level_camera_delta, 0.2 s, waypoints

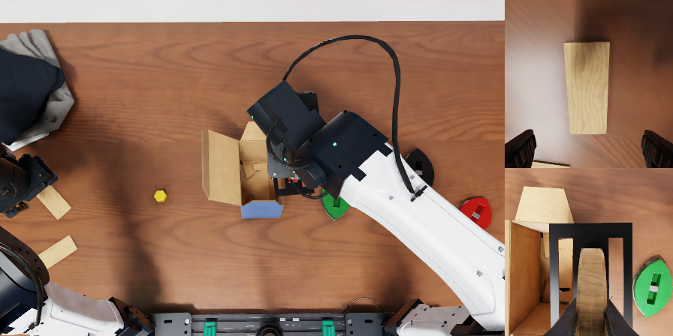R 72 587 242, -2 91 42, 100 0 6, 16. L -445 726 208, -7 100 6, 69 1 73, 66. Camera 795, 0 94 34, 100 0 0

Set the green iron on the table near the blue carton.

R472499500501503502484 L500500500500500500499
